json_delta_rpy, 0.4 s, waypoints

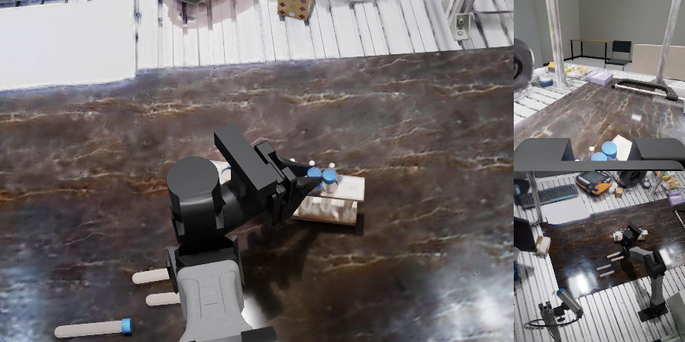R 538 -104 104, 47 -88 -5, -88 -47 1, 15. Camera 149 6 805, 50 -5 -86, -9 -100 0

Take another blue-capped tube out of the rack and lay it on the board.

{"arm": {"position": {"x": -19.7, "y": 0.6, "z": 103.3}, "rotation": {"roll": 1.4, "pitch": -6.7, "yaw": 1.0}, "grip": 0.00}}
